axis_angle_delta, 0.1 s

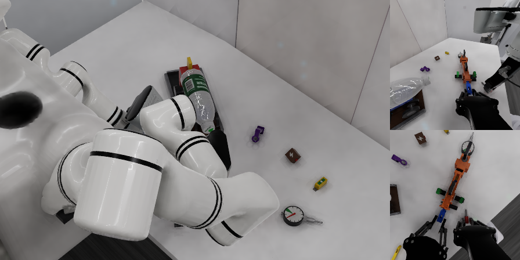R 222 -69 20, 1 1 -100, -64 -77 -2, 23. L 286 -12 38, 31 -64 -71, -90 -44 0, 15. Camera -194 -531 1012, 47 46 -75, 70 -71 0

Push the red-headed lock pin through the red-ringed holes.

right position: 0.1 0.0 -0.6; rotation: 0.87 0.03 0.49 0.1; gripper: 2.3
left position: 0.0 0.0 0.0; rotation: -0.52 0.36 0.77 0.1; gripper: 0.0
